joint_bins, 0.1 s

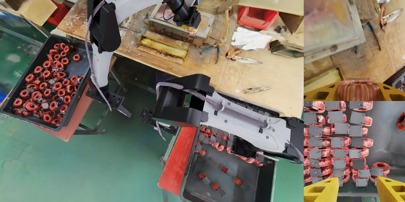R joints -85 87 75 -66 0 0, 28 -474 148, 1 -20 -98, -100 -9 0, 42. L joints -27 122 116 -50 24 -22, 445 -137 191, 28 -60 -75, -31 -79 52, 36. Camera -77 -168 654, 23 12 -96, 41 -91 -1

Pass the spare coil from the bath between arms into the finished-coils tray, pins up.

148 116 119 133 128 129 113 133 126 120 128 146 105 0
